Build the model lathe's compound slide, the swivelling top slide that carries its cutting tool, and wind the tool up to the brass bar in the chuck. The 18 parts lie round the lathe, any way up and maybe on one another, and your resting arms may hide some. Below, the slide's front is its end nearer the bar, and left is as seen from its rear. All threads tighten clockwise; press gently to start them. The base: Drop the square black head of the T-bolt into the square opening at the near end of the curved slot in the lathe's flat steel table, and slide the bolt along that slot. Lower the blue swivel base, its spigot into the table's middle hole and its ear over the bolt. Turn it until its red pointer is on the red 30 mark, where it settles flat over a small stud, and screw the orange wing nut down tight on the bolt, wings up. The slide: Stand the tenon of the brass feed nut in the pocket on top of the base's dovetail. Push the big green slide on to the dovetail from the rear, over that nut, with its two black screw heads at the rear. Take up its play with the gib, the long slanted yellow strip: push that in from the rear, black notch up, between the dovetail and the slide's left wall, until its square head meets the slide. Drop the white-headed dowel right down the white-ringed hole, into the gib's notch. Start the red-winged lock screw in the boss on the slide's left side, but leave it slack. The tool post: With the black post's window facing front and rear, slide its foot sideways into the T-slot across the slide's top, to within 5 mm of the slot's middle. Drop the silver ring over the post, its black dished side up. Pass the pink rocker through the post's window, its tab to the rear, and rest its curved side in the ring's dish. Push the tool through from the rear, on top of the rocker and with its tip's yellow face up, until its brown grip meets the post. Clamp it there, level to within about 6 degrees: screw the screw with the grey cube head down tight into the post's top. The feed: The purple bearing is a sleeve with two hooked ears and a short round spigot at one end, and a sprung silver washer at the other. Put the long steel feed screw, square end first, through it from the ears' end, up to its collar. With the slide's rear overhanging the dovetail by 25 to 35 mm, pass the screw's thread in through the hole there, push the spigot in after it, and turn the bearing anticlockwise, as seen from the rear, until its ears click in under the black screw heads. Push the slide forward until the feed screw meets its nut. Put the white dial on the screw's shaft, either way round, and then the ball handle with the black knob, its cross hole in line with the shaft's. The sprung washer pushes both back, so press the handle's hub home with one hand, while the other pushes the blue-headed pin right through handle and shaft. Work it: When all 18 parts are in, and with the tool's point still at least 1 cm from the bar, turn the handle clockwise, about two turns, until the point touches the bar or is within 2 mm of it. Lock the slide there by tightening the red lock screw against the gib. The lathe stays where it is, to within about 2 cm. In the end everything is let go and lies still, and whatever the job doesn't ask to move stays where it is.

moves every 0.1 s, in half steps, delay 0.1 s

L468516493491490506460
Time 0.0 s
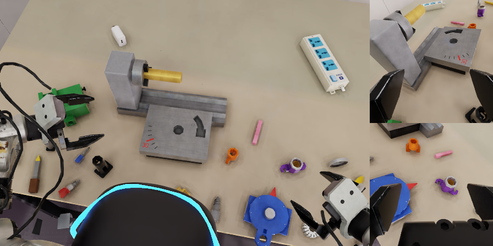C563 R561654288456556570575481563082e559632215 L456644323586534537532520407082e418636260

L436532489482482512460
L404544484474472519468
L391546485470468522487
L382550481468464522500
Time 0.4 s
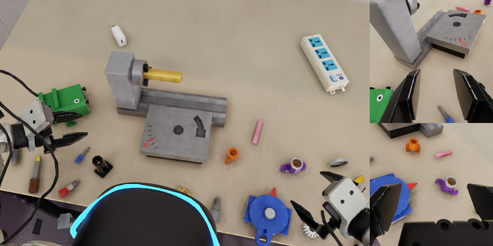C563 R561654288456556570575481563082e559632215 L445650321579545542541512410039e415634256

L380550481469464524500
L380552479469464524500
L380552479469466524500
L397548481472470519500
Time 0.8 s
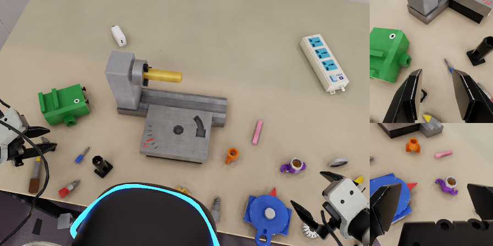C563 R561654288456556570575481563082e559632215 L422660317560565546560502420037e412629253

L413542482475474516500
L450526487484486510500
L473512492491494506500
L491502498
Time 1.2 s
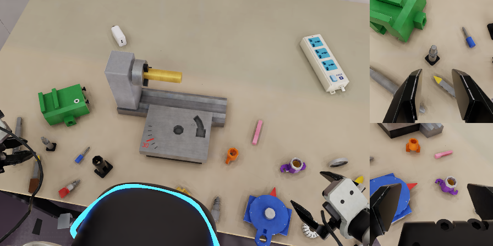C563 R561654288456556570575481563082e559632215 L412665315551573545568498427037e412627255

L496500499
hold
L496500499
hold
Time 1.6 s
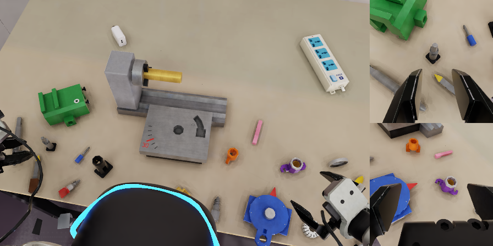C563 R561654288456556570575481563082e559632215 L411666315551574545568498427037e412627255

hold
hold
hold
L511516514506500499500
L523532527512502497500
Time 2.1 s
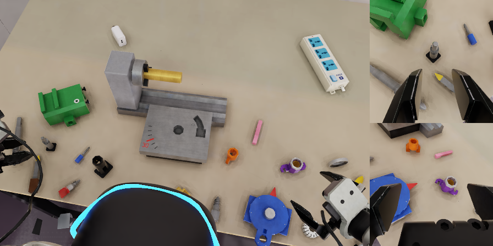C563 R561654288456556570575481563082e559632215 L412666315551574545568498426037e412628256

L526538531512502497500
L520536522
L518532516
L520530516
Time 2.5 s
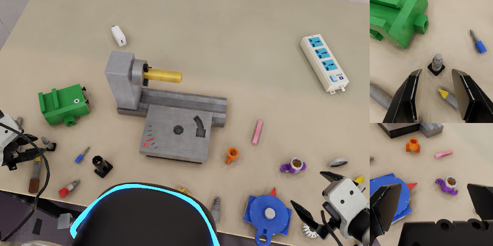C563 R561654288456556570575481563082e559632215 L415671320552571548567501426037e414631258

L515522511
L507512504
L502506500500500500464
L504502501501500498464
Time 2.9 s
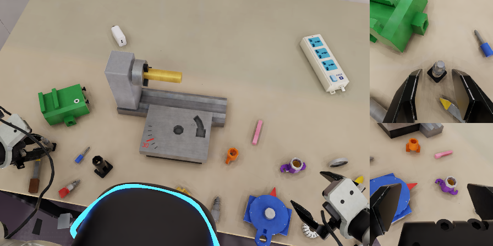C563 R561654288456556570575481563082e559632215 L417674321552571548567501426030e415633260

L504502501501500498478
L504502499500500498487
L502502500500500498488
L502502500500500498488
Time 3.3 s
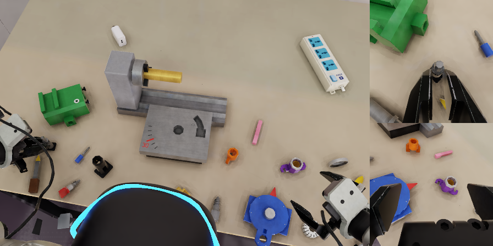C563 R561654288456556570575481563082e559632215 L417674321552571548567502425013e416633260

hold
hold
L502486500
L502468500
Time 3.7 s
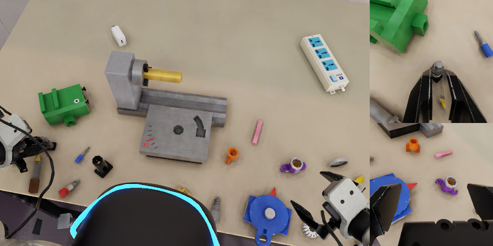C563 R561654288456556570575481563082e559632215 L417674322552571548567501426013e415632259

L500454500
L501442506
L502458508
L501474506
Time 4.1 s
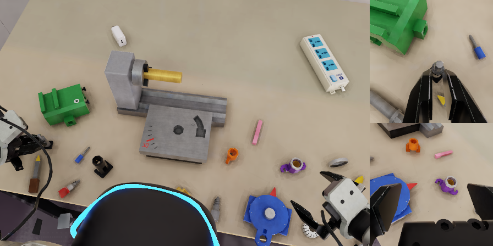C563 R561654288456556570575481563082e559632215 L417669321551572547567501426013e414631258

L499486504
L499486504
L499488504
L499488504
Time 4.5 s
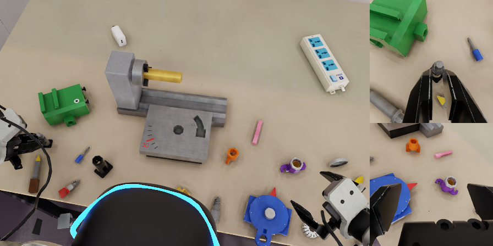C563 R561654288456556570575481563082e559632215 L417668321552571547567500426013e414630258

L499490504
L500494502
hold
hold
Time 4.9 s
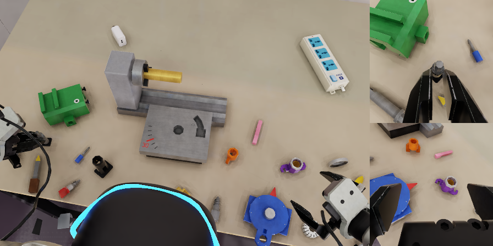C563 R561654288456556570575481563082e559632215 L417667321552571548567501426013e414630258

hold
hold
R482506521499498504488 L527490502
R466510539500496508488 L556480501
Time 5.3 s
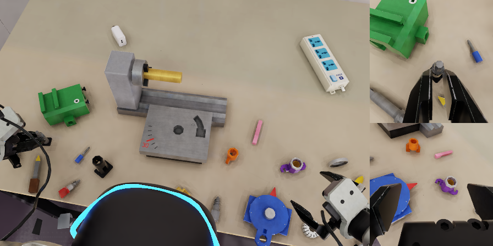C563 R560654289455556570575481563078e559633217 L418666321552571548567501426013e413630257

R458514547498496509493 L570474502498502500490
R454522548496496509500 L577474504
R451522553495494512500 L579476504
R446524558497494513500 L582478501498500500490
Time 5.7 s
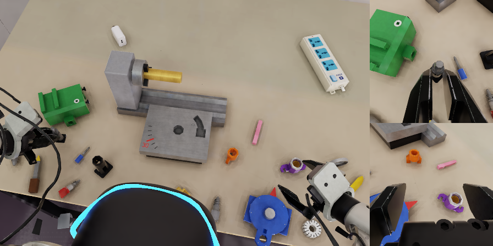C563 R553655297451553569575485565071e559635222 L429662322552571547566502425013e413629256

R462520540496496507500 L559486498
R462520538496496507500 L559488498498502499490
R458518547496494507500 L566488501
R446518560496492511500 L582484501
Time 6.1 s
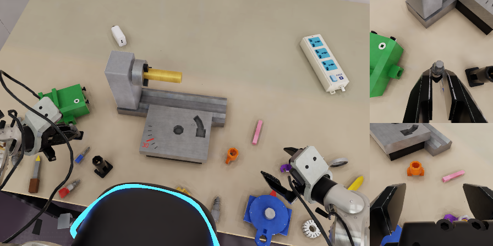C563 R546658305446551567574490567071e558638230 L440659323552571547565502424013e414630257

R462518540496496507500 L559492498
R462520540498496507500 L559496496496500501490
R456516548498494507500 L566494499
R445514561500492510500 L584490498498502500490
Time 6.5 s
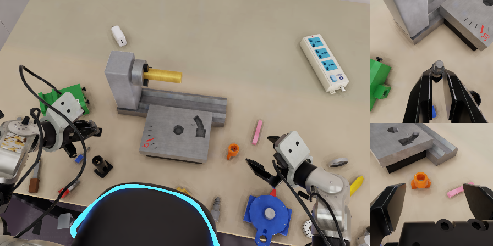C563 R539661314441548565572496569071e555640238 L452656323553571546565502424013e416632262

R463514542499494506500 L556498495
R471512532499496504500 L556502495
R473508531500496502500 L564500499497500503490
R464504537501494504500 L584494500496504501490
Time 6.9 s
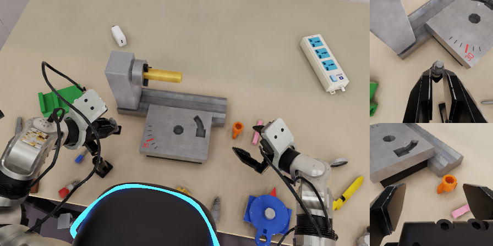C563 R533663321437546563571500570071e551640246 L464654323553571546564502423013e421634269

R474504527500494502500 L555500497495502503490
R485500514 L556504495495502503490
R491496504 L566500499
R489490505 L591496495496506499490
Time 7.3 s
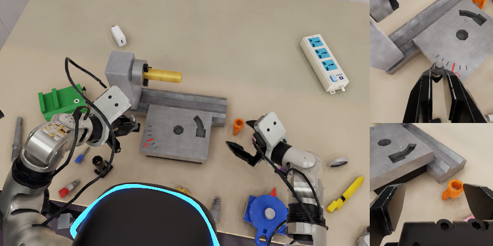C563 R530665324436545562571503571071e549640251 L474652324552572546564503423013e429636277

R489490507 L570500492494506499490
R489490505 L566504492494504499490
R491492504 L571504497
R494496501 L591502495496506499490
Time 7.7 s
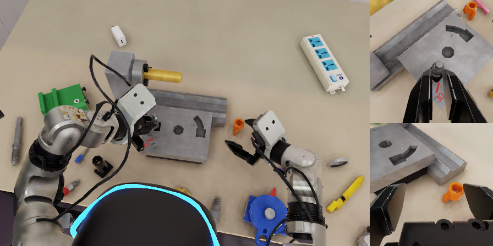C563 R529664325435545562570502572071e548640251 L487652324553572544563502422013e436634283

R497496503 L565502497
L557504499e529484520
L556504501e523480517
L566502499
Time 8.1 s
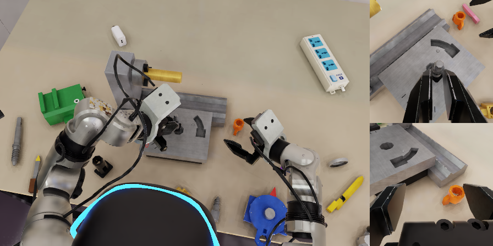C563 R528664325435544562569501572071e548640251 L497652324553573543561501421013e444634287

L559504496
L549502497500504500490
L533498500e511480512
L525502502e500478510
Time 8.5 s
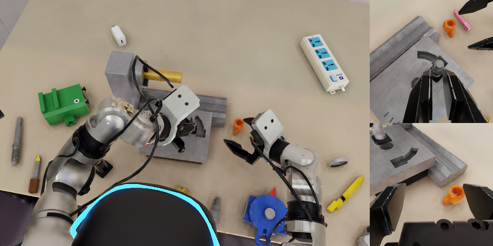C563 R528664325435544562569501572071e548640251 L506653323554574541560499420013e448633289

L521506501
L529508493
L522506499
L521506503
